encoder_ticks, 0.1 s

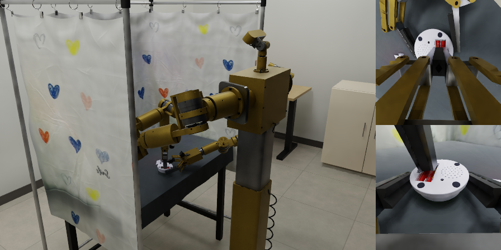R joints 112 -107 -116 -47 45 6 -51, 392 201 19, 58 75 -32, 79 -61 -1, 85. L joints 23 62 -12 -115 -62 92 43, 373 206 55, 15 -17 -97, -61 76 -23, 0. Camera -675 1445 875, 55 -76 -34, -81 -59 0
3328,836,725,1513,2564,2121,1464,85,2310,2759,1910,736,1344,3100,2532,0

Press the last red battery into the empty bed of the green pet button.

3328,836,725,1513,2564,2121,1464,44,2333,2763,1896,740,1359,3102,2543,0
